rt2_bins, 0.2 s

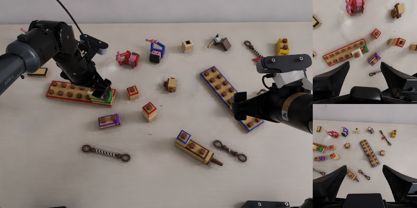R 242 -221 249, 59 4 -80, 7 -100 0, 100. L 352 177 132, 6 -11 -99, -57 -82 6, 88. Camera -4 8 698, 47 -1 -88, -2 -100 0

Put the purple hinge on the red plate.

0 128 128 128 128 128 128 0 118 122 128 130 135 185 28
